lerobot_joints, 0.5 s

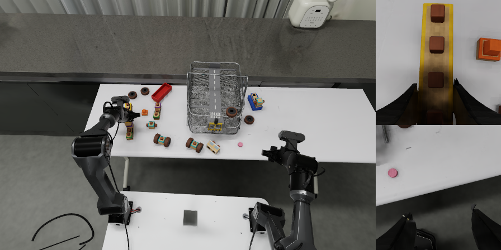R joints -13 49 -44 2 58 -1, 207 -335 200, 52 -10 -85, -19 -98 0, 55. L joints 7 108 -66 0 25 -2, 437 343 71, 48 7 -88, 15 -99 0, 31. Camera -130 -2 938, 52 3 -85, 5 -100 -1
{"right_j1.pos": -12.8, "right_j2.pos": 49.0, "right_j3.pos": -44.2, "right_j4.pos": 1.7, "right_j5.pos": 57.7, "right_j6.pos": -1.3, "right_grip.pos": 55, "left_j1.pos": 7.0, "left_j2.pos": 107.6, "left_j3.pos": -65.9, "left_j4.pos": 0.1, "left_j5.pos": 24.9, "left_j6.pos": -2.4, "left_grip.pos": 31}

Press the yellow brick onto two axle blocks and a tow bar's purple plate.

{"right_j1.pos": -12.4, "right_j2.pos": 49.7, "right_j3.pos": -44.1, "right_j4.pos": 0.3, "right_j5.pos": 55.4, "right_j6.pos": -0.4, "right_grip.pos": 56, "left_j1.pos": 6.8, "left_j2.pos": 108.2, "left_j3.pos": -65.6, "left_j4.pos": 0.8, "left_j5.pos": 23.9, "left_j6.pos": -3.1, "left_grip.pos": 17}
